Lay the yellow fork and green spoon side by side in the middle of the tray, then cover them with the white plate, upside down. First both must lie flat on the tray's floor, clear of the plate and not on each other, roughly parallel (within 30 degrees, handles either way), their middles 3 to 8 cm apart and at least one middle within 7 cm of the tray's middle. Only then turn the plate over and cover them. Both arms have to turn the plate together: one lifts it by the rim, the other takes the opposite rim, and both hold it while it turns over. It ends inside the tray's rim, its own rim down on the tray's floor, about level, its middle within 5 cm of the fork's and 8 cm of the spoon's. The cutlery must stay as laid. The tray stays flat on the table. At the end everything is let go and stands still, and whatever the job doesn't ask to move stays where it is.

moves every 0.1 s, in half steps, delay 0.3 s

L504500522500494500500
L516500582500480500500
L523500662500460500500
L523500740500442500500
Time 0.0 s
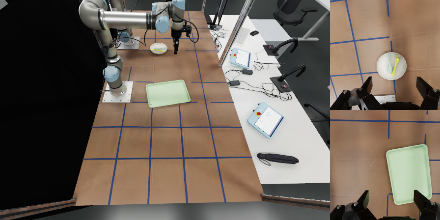C560 R522669472500600497501497400087 L512668594495600500492500400088

L516500708500450500500
L500500736500444500500
L486500730500444500500
L480500702500450500500
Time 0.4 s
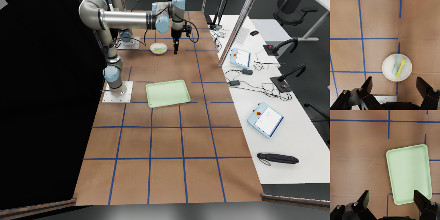C560 R522669472500600497501497400087 L514668610495600500505500400088

L481498648500464500500
L484498592500478500500
L491498550500488500500
L494498524500494500500
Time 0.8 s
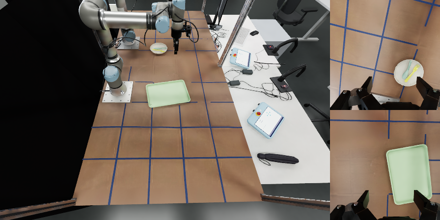C560 R522669472500600497501497400087 L514668636495600499527500404088

L496498512
L498498506
hold
hold
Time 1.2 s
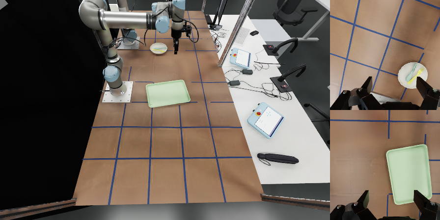C560 R522669472500600497501497400087 L512668645495600498534500406088

hold
hold
hold
hold
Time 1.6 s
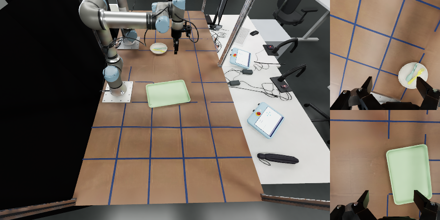C560 R522669472500600497501497400087 L512668646496600498535500406088

R506506514
R519524556
R536554619
R550588699
R547630783502500500500
R535612743
R519584682
R498608726
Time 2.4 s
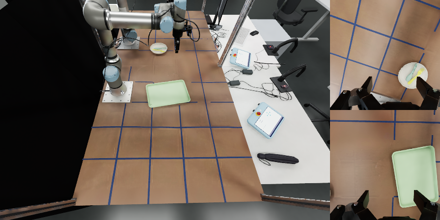C560 R526675484500600497501497400087 L512668645496600498535500406088

R468646795502500500500
R467628753
R470596687
R438620719
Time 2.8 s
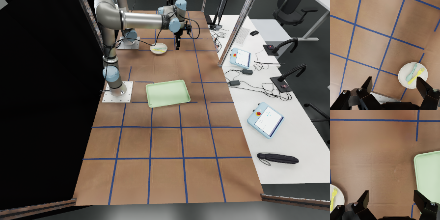C560 R529688513500600498501498400087 L512668645496600498535500406088

R395652764502502500500
R406630724
R425596661
R397612674
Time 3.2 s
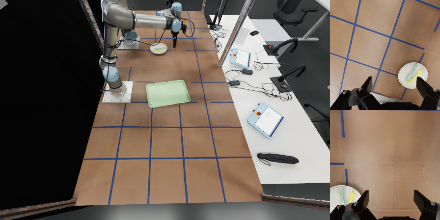C560 R524705544500600499501499400087 L512668645496600498535500406088

R371626686
R391606652
R383606648
R406582610
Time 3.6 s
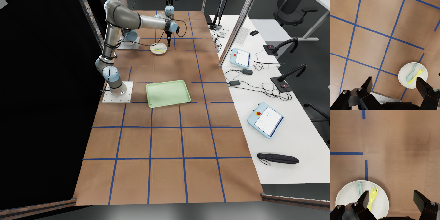C560 R511721572500600499501499400087 L512668645496600498535500406088

R437554569
R467530537
R490510510
R506498496
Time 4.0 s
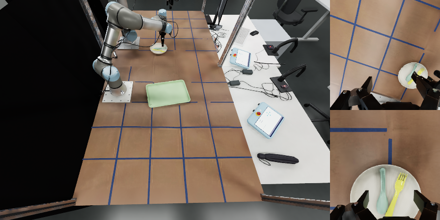C560 R496735592500600499501499400087 L512668645496600498535500406088

R512490490
R516488486
R516488486
R516488486
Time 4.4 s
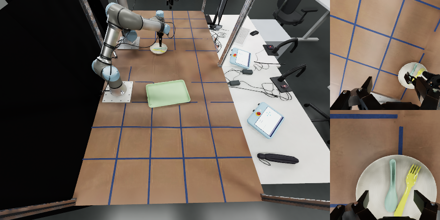C560 R491739597500600499501499400087 L512668645496600498535500406088

R510488490
R504494494
hold
hold
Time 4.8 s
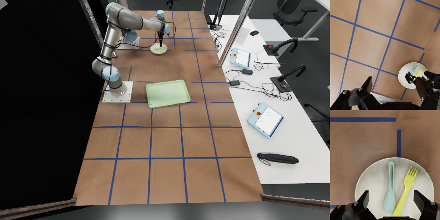C560 R492738595500600499501499400087 L512668645496600498535500406088

R496504502
R496504504
R496504504
R498502504
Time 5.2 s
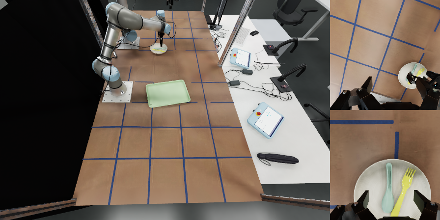C560 R493737594500600499501499400087 L512668645496600498535500406088

R498502502
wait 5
R502504500502500500460
R502510500502500500460
R500516500502500500460
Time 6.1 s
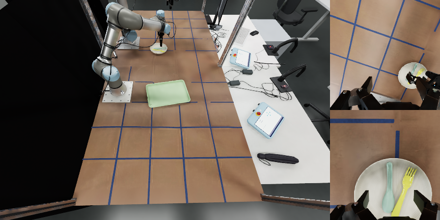C560 R493738595500600499501499400087 L512668645496600498535500406088

R500520498
R500522498500500500460
R500522496500500500465
R500522496500498500479
